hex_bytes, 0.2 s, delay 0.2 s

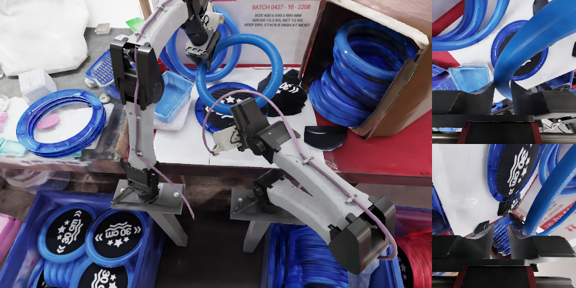R 116 617 457, -2 72 69, -29 -67 68, 33. L -56 558 681, 27 92 28, 86 -10 -51, 37. Camera 762, -2 84 54, 100 3 0

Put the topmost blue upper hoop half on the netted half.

81A83492D80388C81BB4E8167657F87517EC7F0FFF
